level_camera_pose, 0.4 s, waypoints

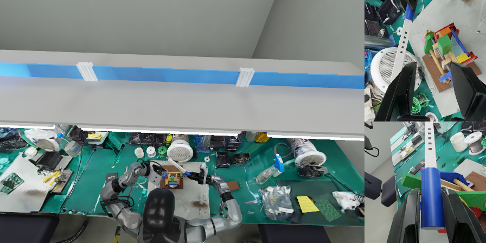R 59 883 324, -95 14 28, 30 58 75, 19. L -90 808 301, 66 74 14, -45 54 -71, 35. Camera 1090, 2 76 64, 100 -2 0
R515721331405514528530558575019 L478702325566574514455554429035

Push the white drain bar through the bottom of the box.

R504715320400507499505581558000 L478702325566573514455554429036
